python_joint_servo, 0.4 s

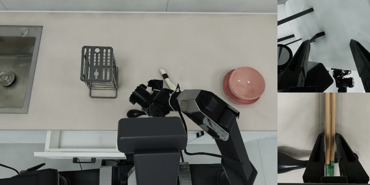R joints 53 124 -77 27 -26 57, 286 -53 28, 34 -6 -94, -13 -99 2, 12. L joints 97 163 -42 25 -32 16, 36 428 -96, 53 -61 -59, 85 36 39, 56. Camera 28 32 939, 33 -2 -94, -3 -100 1
right.servo_j([0.923, 2.168, -1.342, 0.474, -0.462, 1.001])
right.gripper.move(0.012)
left.servo_j([1.696, 2.837, -0.739, 0.432, -0.555, 0.288])
left.gripper.move(0.056)

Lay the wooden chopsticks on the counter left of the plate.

right.servo_j([0.937, 2.109, -1.440, 0.620, -0.464, 1.019])
right.gripper.move(0.000)
